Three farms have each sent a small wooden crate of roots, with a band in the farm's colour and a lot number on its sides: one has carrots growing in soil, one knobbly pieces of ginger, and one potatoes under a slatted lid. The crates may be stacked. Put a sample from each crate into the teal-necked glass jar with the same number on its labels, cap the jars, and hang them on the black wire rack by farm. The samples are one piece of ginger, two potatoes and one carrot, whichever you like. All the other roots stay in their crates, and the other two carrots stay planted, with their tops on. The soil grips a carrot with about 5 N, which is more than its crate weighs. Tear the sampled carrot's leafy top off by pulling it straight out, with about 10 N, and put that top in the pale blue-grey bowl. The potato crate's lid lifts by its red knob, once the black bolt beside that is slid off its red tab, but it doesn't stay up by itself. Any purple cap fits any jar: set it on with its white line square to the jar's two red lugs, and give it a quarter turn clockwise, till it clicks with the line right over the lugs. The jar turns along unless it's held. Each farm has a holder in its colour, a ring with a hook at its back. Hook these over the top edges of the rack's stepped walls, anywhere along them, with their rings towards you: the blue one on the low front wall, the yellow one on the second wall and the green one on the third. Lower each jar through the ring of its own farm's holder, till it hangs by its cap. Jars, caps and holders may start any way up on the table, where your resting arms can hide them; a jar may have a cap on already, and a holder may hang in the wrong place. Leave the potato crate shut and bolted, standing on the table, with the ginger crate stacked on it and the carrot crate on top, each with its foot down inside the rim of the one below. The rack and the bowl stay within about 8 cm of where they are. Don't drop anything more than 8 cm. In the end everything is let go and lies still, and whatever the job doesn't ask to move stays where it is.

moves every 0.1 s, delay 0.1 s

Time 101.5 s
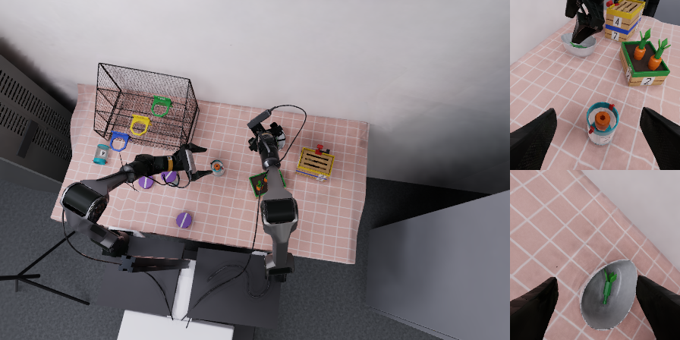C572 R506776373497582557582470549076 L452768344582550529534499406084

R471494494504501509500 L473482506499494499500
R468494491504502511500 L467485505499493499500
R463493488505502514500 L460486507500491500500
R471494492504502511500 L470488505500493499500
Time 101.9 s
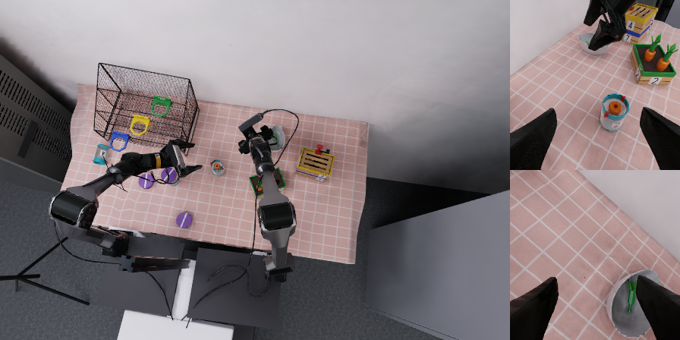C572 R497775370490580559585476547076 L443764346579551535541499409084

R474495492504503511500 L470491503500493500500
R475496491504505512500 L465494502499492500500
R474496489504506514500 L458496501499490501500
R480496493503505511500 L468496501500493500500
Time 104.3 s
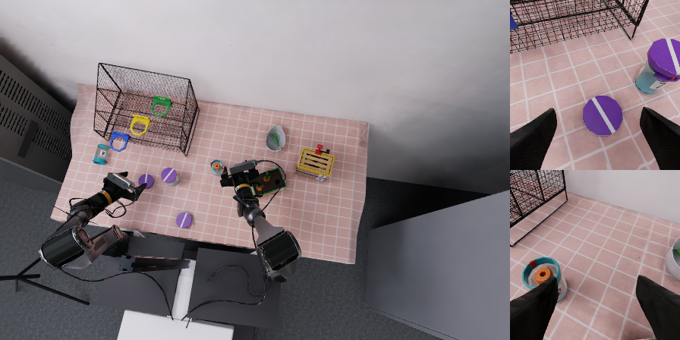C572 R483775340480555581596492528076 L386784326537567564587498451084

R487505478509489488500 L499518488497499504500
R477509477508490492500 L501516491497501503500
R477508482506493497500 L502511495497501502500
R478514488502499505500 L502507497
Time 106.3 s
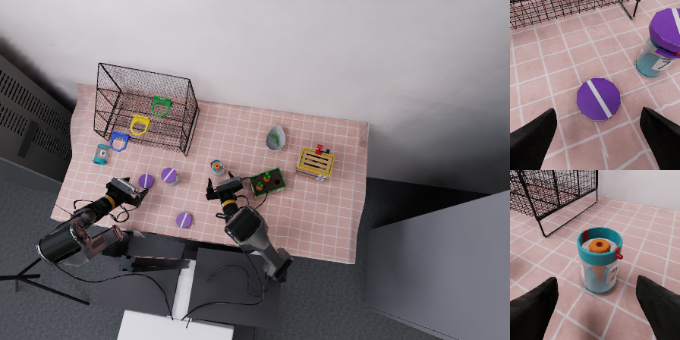C572 R466790335470541586595500533076 L387789323534570562587501451084

R500501503
R500501503
R500500503
hold
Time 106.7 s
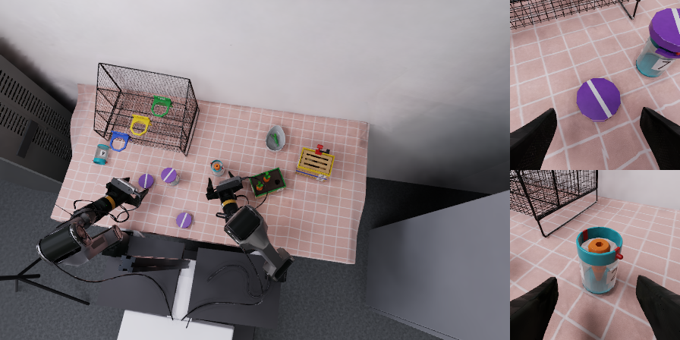C572 R466790335470541586595500533076 L387789323534570562587501451084

hold
hold
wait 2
R499507507 L504508505
R498512514 L508514510501501500500
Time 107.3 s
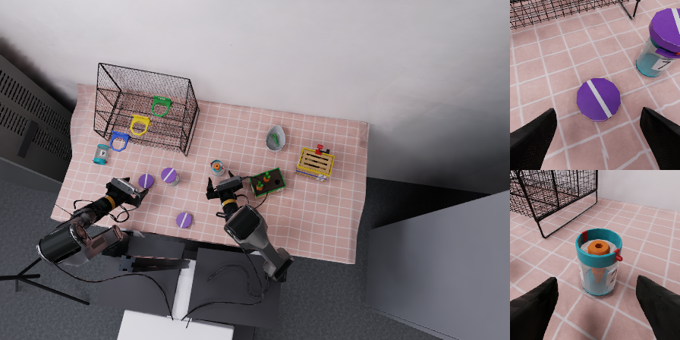C572 R466791337470541586595500533076 L388791323535571561587500450084

R498511513 L506513511
R496508512 L503511513
R496506511 L504508513
R496505512 L506507512
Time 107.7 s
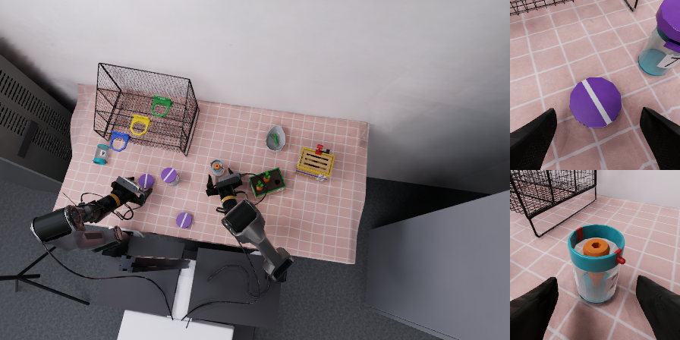C572 R465794341470540587595500532076 L390796326535572559587499450084

R497505510 L505504513
R497505507 L503501512503500500500
R497506505 L503500512503500500500
R498507505499500498500 L503500513504500499500
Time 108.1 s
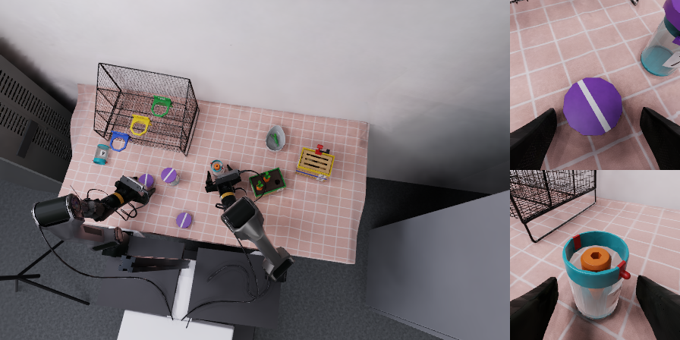C572 R464794344470539587595501532076 L391799326535573559587499450084

R498507505 L503501514504500499500
R498507505 L503500515504500499500
R499506503 L502498513504500500500
R500505500 L500496511504500500500
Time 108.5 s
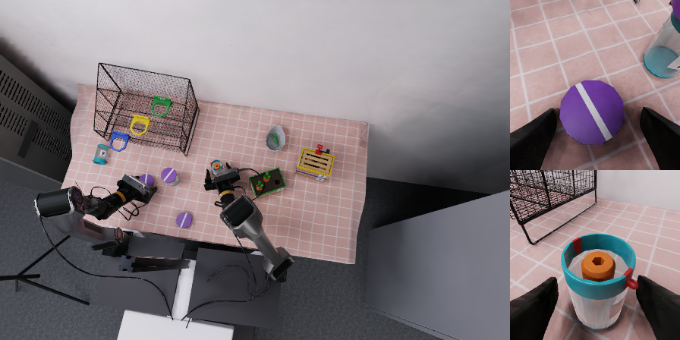C572 R463795346470538587595500532076 L392800328535573559587499450084

R501505499 L500495509504500500500
R501504498 L500495509504500499500
R501504498 L500495509504500499500
R500504498 L500495509504500499500
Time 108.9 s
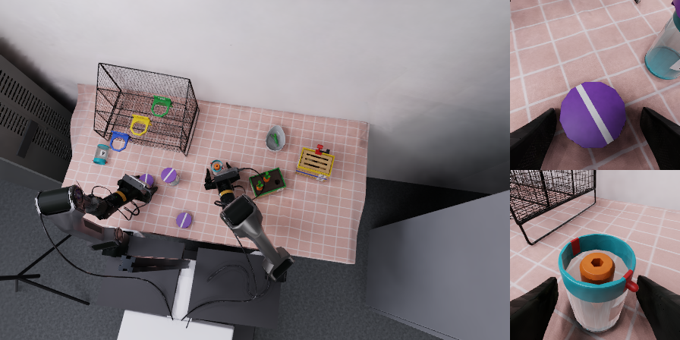C572 R463796346471539587595500532076 L392800329535572559586499450084

R500503498 L499495507
R500502499 L499497504
L499499502
hold
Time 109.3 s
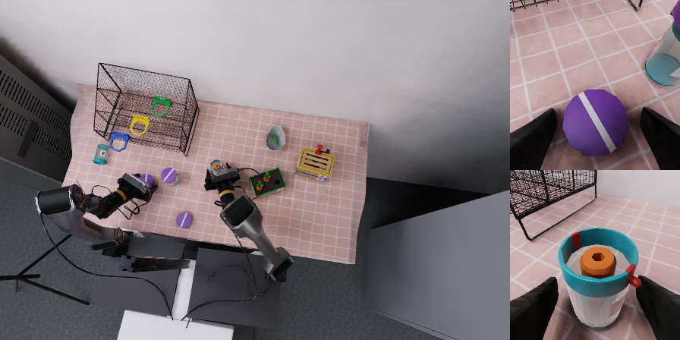C572 R463797346471541587595499532076 L392799330536571561586500449084

hold
hold
hold
hold
R500500500500500501460 L500500500499500500460
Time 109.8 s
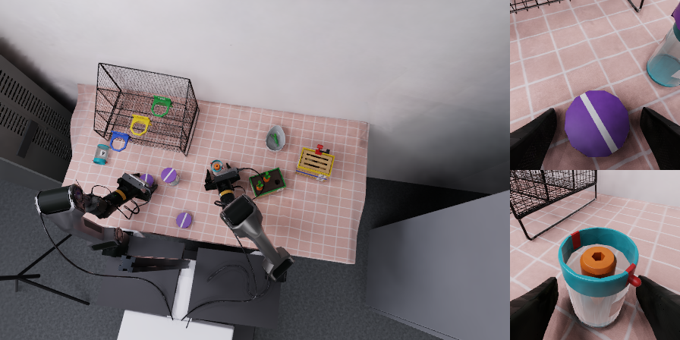C572 R463797346471541587595499532069 L392799330536570561586500450077

R500499500500500500460 L500500500499500500460
R500499500500500500460 L500500500500500501460
R500500500500500500460 L500500498499500501460
R500500500500500500460 L500500498499500501460
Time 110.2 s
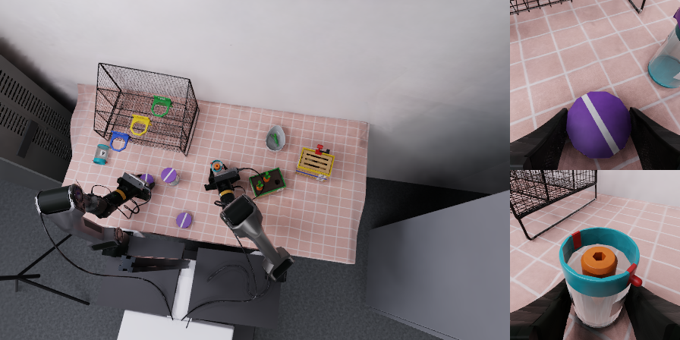C572 R463797346471541587595499532048 L392799331535570562587501450059

R500499500500500501460 L500500499499500500460
hold
hold
hold
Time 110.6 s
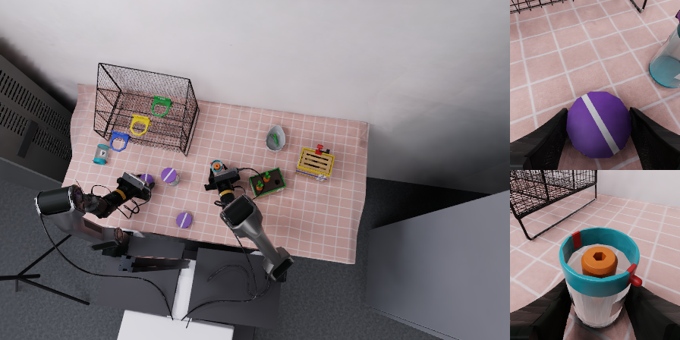C572 R463797346471541587595499532048 L391799331535571561587500450059

hold
R500494500501497496490 L501485499501502499490
R499488499502493492490 L502470499502504498490
R499487499503493491490 L501471500502504498490
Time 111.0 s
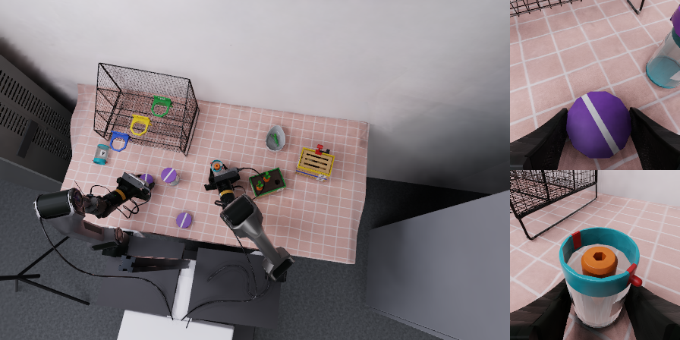C572 R463796346470542586594497535048 L392795330537570562586500448059

R498487499504493491490 L508470500502507496490
R497488499504492490490 L514467500504510495490
R497488499504492489490 L520460500505512493490
R495489499504491489490 L528462499505514493490
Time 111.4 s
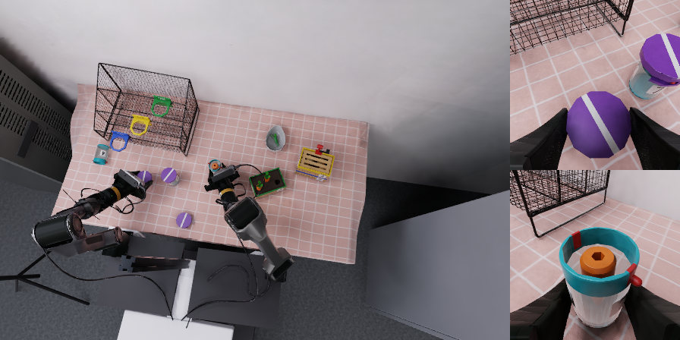C572 R462792345466542584589485543048 L395784331546566560579500439059

R494491498504491489490 L535465499505514492490
R493492498504492490490 L539468499505514491490
R495493499504494493490 L530477499504510493490
R493494499504494493490 L532480500504510493490
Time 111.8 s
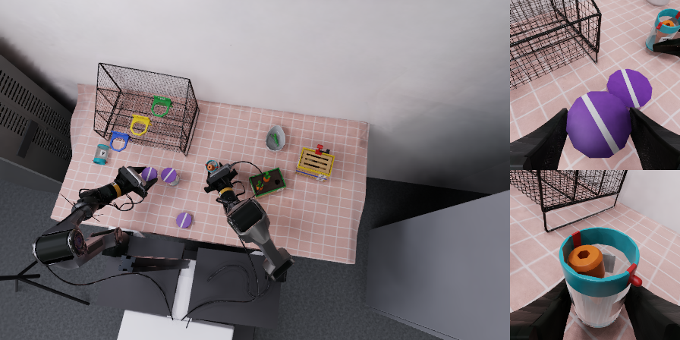C572 R461791344464544582583475550048 L405776331558560556570498429059

R491495498504493493490 L537481500505510493490
R489495498504492492490 L543478502506512492490
R490494499503494494490 L532483503505508493490
R490494500503495496490 L533488503505508494490
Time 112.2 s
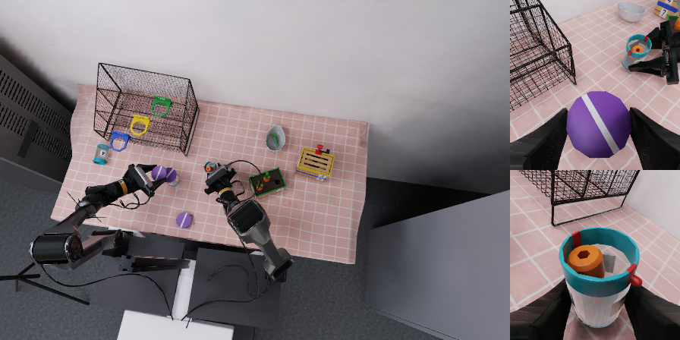C572 R460792343463546581578468554048 L415771331566554552563498422059

R490494500504496497490 L538492502504509494490
R490494500504496497490 L541493502505510493490
R491495500503497498490 L540497504505509493490
R494495501503498499490 L536501504505509494490
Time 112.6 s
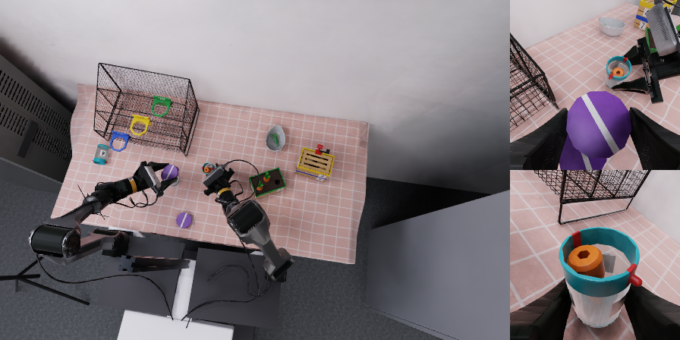C572 R458792343461546580575464556048 L426770331574549547554499416059

R495495502 L533501503504508494490
R496495502 L522499503503505495490
R496495502 L518501502503504495490
R496496502 L516502502503504496490
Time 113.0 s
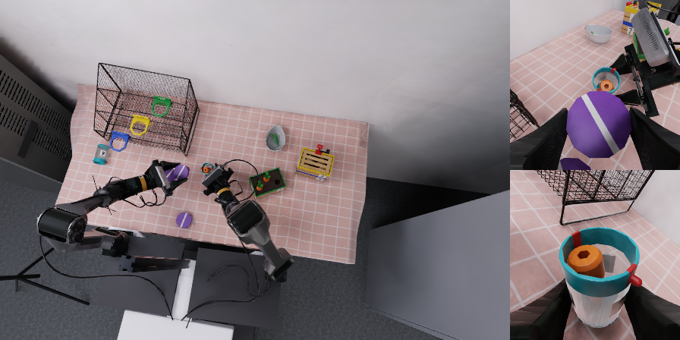C572 R458792343461545580574463557048 L434772331578545543548499412059

R497496501 L516503502503504496490
R499497501 L515502503503503496490
L512501503502503496490
R501498501 L511500503502502496490
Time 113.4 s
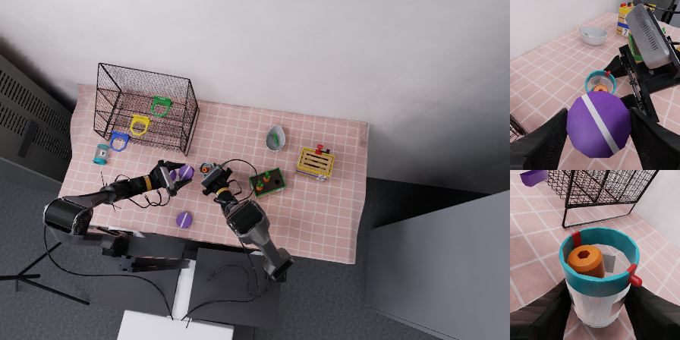C572 R457791343460545580573463557048 L438774331581543540545500410059

R501498501 L510501502502502496490
L510501502502502497490
L510501502503502497490
L508499502502502497490
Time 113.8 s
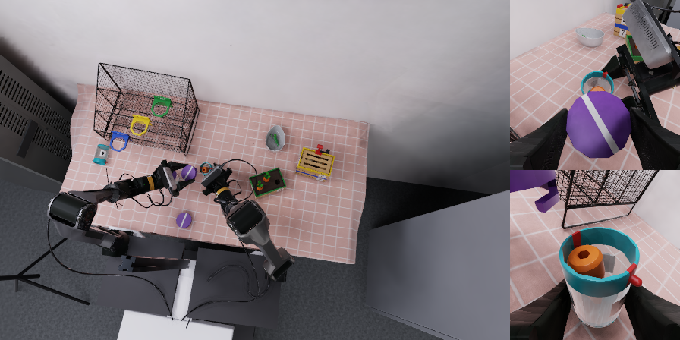C572 R457791343460544580574463557048 L440776331582542539543500410059

L505498502502501497490
L504497502501501497490
L503497502
L503497502
